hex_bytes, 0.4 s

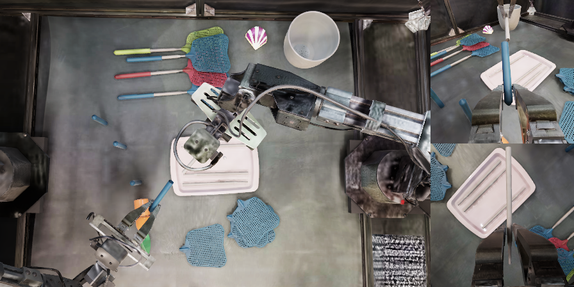R 31 690 89, -18 96 -22, -76 0 65, 7. L -107 732 -67, 62 27 74, 77 -2 -64, 11. Camera 854, 4 99 10, 100 -4 0

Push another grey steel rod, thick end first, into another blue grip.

800800800800800800FFF7F78017F7800800800FFF
